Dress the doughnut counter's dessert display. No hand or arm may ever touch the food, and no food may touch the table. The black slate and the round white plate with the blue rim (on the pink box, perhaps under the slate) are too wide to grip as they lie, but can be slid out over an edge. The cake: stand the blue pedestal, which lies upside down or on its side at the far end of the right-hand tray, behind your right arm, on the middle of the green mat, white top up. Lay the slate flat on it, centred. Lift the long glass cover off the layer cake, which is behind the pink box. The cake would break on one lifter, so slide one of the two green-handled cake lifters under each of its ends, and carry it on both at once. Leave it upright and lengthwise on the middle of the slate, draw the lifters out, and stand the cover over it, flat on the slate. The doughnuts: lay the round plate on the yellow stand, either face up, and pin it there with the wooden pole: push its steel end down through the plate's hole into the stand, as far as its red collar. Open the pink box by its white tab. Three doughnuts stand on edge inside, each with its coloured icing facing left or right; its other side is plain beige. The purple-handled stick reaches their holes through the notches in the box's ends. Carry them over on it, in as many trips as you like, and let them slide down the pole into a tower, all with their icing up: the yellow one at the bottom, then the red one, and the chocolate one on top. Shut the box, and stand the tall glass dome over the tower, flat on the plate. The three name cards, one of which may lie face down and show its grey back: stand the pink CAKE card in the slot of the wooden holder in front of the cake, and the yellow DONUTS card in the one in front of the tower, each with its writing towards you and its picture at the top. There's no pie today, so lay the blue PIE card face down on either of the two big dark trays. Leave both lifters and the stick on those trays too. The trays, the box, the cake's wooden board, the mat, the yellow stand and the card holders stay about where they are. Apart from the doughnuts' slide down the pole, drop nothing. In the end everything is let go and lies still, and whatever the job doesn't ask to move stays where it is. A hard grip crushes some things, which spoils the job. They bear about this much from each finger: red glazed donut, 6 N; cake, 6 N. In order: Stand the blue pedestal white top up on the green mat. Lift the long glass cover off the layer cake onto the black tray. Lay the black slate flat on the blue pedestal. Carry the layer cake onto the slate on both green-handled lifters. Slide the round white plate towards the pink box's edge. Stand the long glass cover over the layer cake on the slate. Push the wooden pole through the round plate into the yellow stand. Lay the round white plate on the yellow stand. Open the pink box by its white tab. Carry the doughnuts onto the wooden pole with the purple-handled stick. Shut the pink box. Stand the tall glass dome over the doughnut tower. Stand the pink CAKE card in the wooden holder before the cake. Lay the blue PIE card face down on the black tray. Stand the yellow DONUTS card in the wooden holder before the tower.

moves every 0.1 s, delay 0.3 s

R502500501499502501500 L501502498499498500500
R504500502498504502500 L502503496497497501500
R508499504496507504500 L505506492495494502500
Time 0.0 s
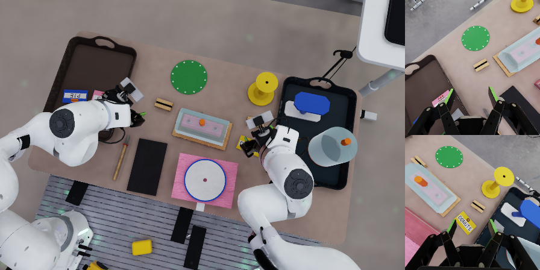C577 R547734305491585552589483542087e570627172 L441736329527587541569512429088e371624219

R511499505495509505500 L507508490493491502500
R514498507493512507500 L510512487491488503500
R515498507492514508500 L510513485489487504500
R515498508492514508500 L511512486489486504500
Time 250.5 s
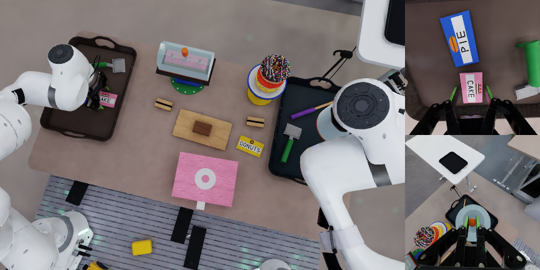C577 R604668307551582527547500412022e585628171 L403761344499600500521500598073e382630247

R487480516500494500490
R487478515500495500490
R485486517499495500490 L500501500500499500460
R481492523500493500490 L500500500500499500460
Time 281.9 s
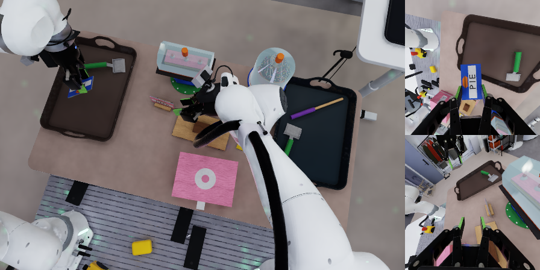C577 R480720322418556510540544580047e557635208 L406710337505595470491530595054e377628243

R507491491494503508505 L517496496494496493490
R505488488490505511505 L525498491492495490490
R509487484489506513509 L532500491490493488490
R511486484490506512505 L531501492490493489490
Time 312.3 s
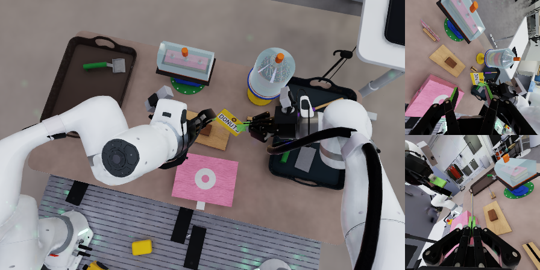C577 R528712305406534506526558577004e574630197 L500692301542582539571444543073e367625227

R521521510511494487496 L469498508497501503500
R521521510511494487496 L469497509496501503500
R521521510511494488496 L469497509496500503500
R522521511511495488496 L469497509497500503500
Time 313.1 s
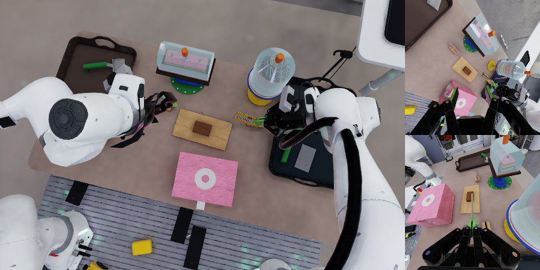C577 R546730314424564508524517595004e571633205 L473689309534589531575455548073e350627225

R514524508507497491496 L470497508496501503500
R508522505505498495496 L473496508497501503500
R504516503503499498496 L477497507497500502500
R503511503502500499496 L483498504498500502500
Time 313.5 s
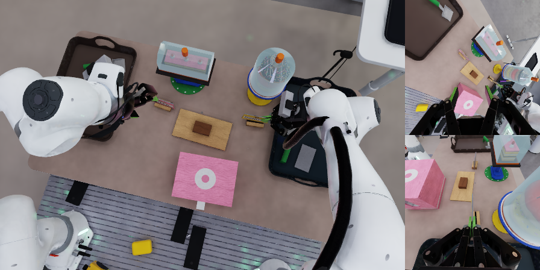C577 R554740318434574513518499598004e570634207 L459688313529592527578461549073e345629223

R503506502 L491499502
R501504501 L492499503
R500503500 L491499502499501501500
R501504501 L489499503
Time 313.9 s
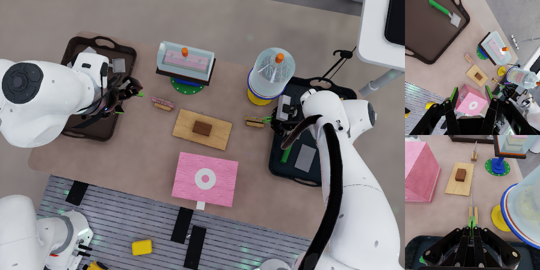C577 R556746319436576515516494599004e568635211 L450687315526593524579465551073e342630222

R500503501 L492498502
R501502501 L494499502499500500500
L496500501
L496499501
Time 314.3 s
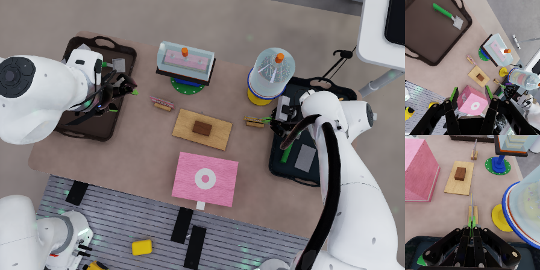C577 R556748319436576515516494599004e568636211 L447687316525594523579466551073e340630222

L495499501499500501500
L494499501
L497499501
hold
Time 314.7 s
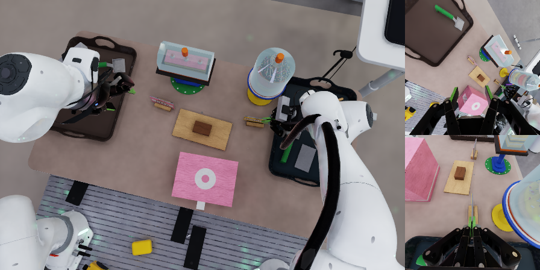C577 R556748320437576515516494599004e568636212 L445686317524594523579467551073e340630221

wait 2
R500501500
R500502500
R500504500
R500506500
R499507500
R500508501501499500496
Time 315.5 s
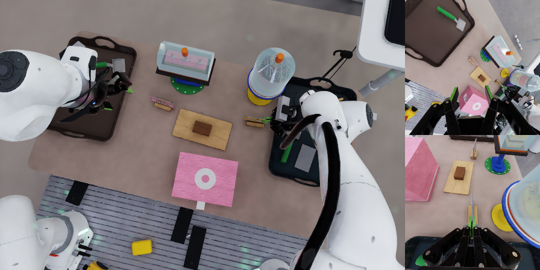C577 R556749320437576515516494598004e568636212 L443686317524595522580468551073e340630221

R500505501
R501505501
R500504501
R500504500
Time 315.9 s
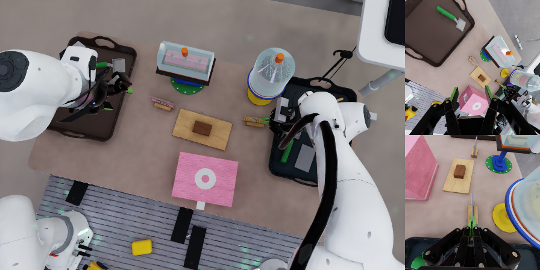C577 R556751320437576515516493599004e568636213 L443686317524595522580468551073e340630221

R500504500
hold
hold
hold
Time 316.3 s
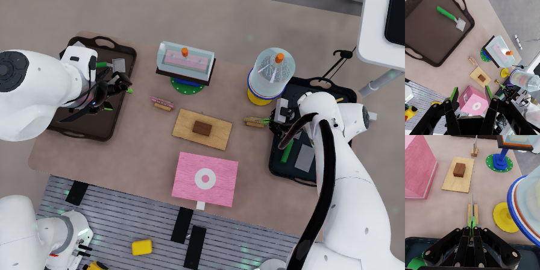C577 R556753320436576515515493599004e567637214 L443686317524595522580468551073e340630221

hold
R500500500500500499522
R500500501500500499522
R500500500500500500520
R500500499499500500510
R502497499
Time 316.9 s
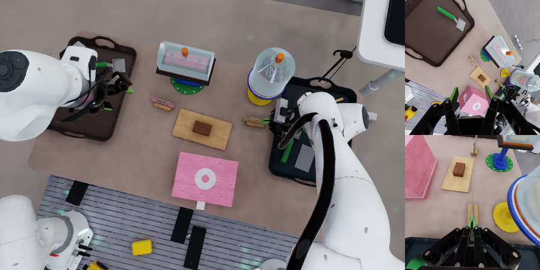C577 R556753320437576515516493599010e567637214 L443686317524595522580468551073e340630221

R504495499
R508489498
R511485496
R512477496
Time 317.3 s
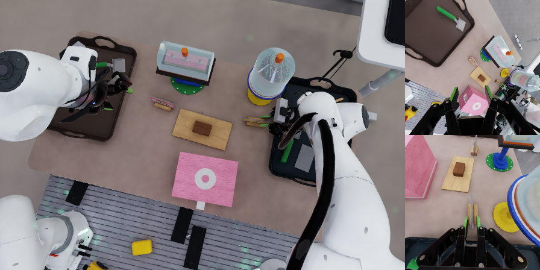C577 R556753320437576515515493599025e567637214 L443686317524595522580468551073e340630221

R511472496
R510467494
R510465491
R510465484500500500505
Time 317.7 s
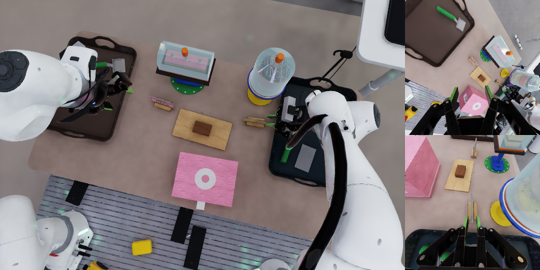C577 R560747319437576515516493599025e569635211 L443686317524595522580468551073e340630221

R510467477500500500505
R512471468500500500510
R513472465500500500507
R513474463499500500511
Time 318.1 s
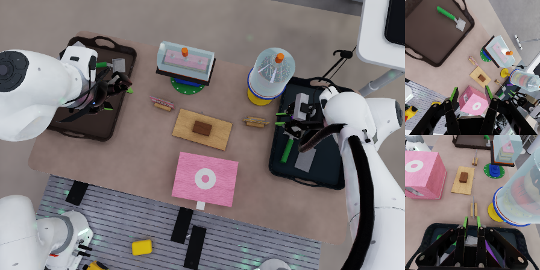C577 R565731315437576515516493599029e575631199 L443686317524595522580468551073e340630221

R512474463499500500506
R511478467500500500510
R509480471500500500506
R506488480500500499505
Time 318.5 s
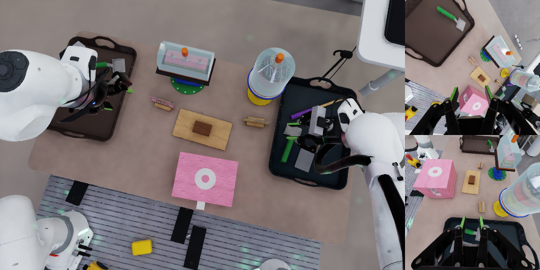C577 R571719301437576515516493599041e582628181 L443686317524595522580468551073e340630221

R504492487
R501498495
R500500498
hold
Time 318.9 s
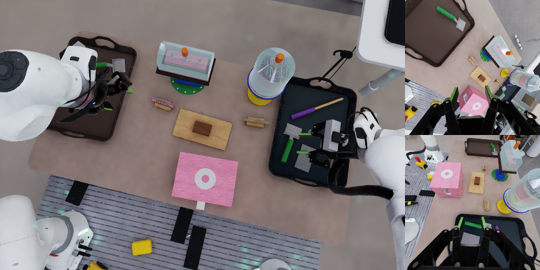C577 R575711291437576516516493599050e586629168 L443686317524595522580468551073e340630221

hold
hold
hold
hold
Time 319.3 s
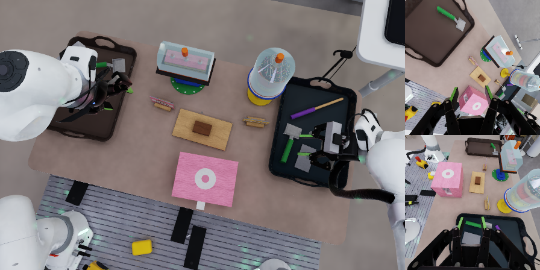C577 R575711290437576516516493599050e586629167 L443686317524595522580468551073e340630221

hold
hold
hold
hold
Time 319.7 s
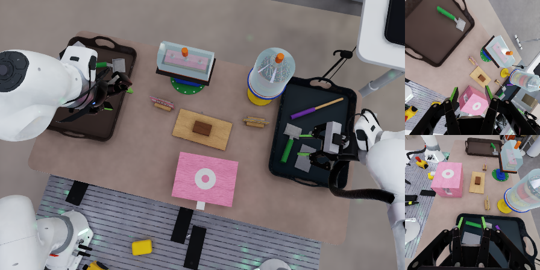C577 R575711290437576516516493599050e586629167 L443686317524595522580468551073e340630221

hold
hold
hold
hold
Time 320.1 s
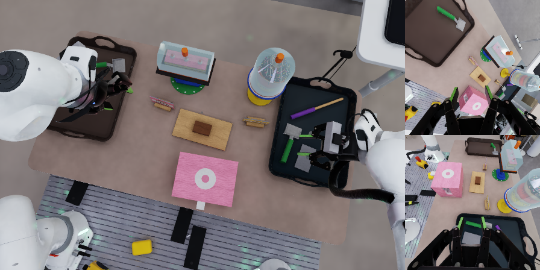C577 R575711290437576516516493599050e586629167 L443686317524595522580468551073e340630221

done
